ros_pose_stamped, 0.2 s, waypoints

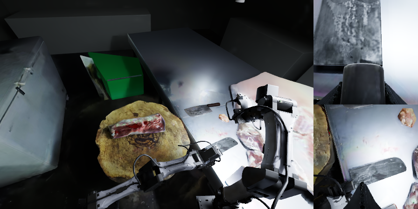R 331 -394 323, 47 5 -88, 10 -100 -1, 0. L 245 -334 16, 36 -57 -74, -90 -41 -12, 38. Camera -55 24 850, 67 -3 -74, -2 -100 2
right_pose: {position: {x: 0.3306, y: -0.3945, z: 0.3232}, orientation: {x: -0.969, y: -0.045, z: -0.241, w: 0.017}}
right_gripper: {position: 0.0000}
left_pose: {position: {x: 0.2455, y: -0.3336, z: 0.0162}, orientation: {x: 0.772, y: -0.523, z: 0.332, w: 0.145}}
left_gripper: {position: 0.0382}

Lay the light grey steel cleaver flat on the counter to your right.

right_pose: {position: {x: 0.3311, y: -0.3944, z: 0.3232}, orientation: {x: -0.970, y: -0.046, z: -0.240, w: 0.016}}
left_pose: {position: {x: 0.2424, y: -0.3215, z: 0.0258}, orientation: {x: 0.780, y: -0.532, z: 0.302, w: 0.135}}
left_gripper: {position: 0.0000}
